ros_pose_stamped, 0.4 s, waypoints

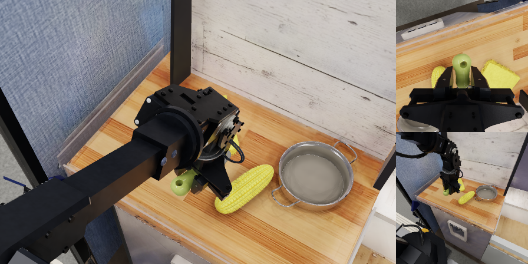R 228 44 95, 6 19 -98, 24 95 19, 20. Camera -4 -118 588, 48 32 -82, 55 -83 0
pose: {position: {x: 0.2285, y: 0.0441, z: 0.0953}, orientation: {x: 0.125, y: 0.987, z: 0.096, w: 0.018}}
gripper: {position: 0.0205}

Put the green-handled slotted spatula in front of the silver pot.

pose: {position: {x: 0.2283, y: -0.0595, z: 0.0729}, orientation: {x: 0.198, y: 0.975, z: 0.100, w: 0.014}}
gripper: {position: 0.0097}
